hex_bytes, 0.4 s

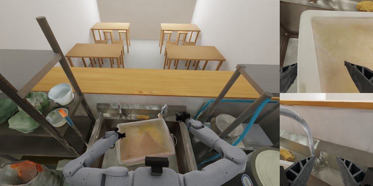R 365 985 698, -33 39 86, 93 0 36, 39. L -189 1158 550, 15 85 50, 99 -17 -2, 83. Camera 1457, 0 71 70, 100 0 0

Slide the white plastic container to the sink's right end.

8008008008008008008347D38D58037E680D801000
